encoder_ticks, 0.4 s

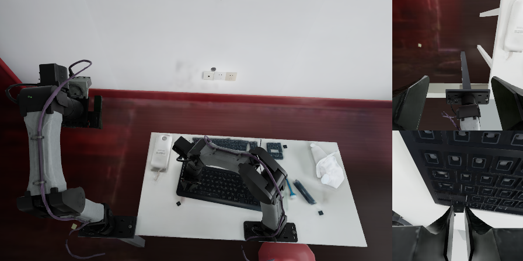R joints 54 113 74 -46 -11 63, 161 15 31, -10 19 -98, -16 -97 -17, 15. L joints 10 86 109 -88 5 9, 272 350 312, 45 -1 -89, -1 -100 1, 87. Camera -135 -7 988, 51 -1 -86, 3 -100 2
2659,3331,2889,1527,1921,2764,15,2163,3022,3290,1050,2103,2156,87

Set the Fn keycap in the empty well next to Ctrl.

2657,3329,2879,1533,1927,2762,9,2163,3022,3290,1050,2103,2156,87
